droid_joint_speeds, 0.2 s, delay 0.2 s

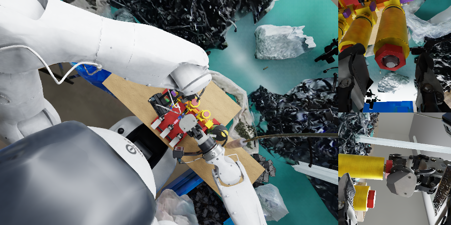R joints 20 -23 -47 -122 -118 35 -18, 306 -41 342, 12 99 1, -17 1 99, 99. L joints -61 -87 46 -96 99 -32 50, 376 28 345, 4 0 -100, 23 97 1, 57. Camera 241 -31 985, 6 6 -100, 69 -73 0

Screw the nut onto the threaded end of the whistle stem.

[0.00, 0.00, 0.00, 0.00, 0.00, 0.00, 0.00, 0.17, 0.00, -0.01, 0.00, 0.00, 0.01, 0.00, 0.00, 0.55]
